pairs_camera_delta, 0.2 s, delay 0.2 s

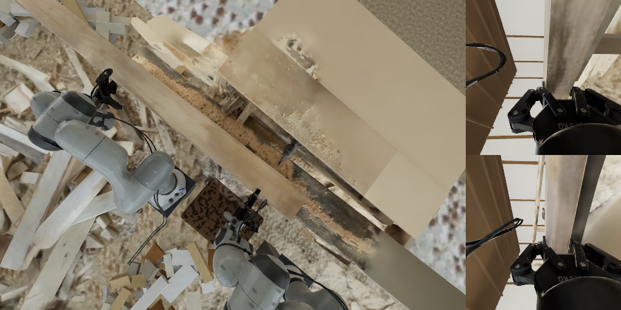R 126 183 1042, 57 -81 11, 1 15 99, 53. L -676 -454 1145, 32 -93 16, 1 17 99, 53. Camera 1094, 0 -14 -99

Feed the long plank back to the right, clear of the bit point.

R: position x=+9 y=+8 z=-1 rotation rx=+0.2 ry=-0.4 rz=+0.3 grip=-40 | L: position x=+3 y=-2 z=-14 rotation rx=+1.3 ry=+0.0 rz=-0.1 grip=-41
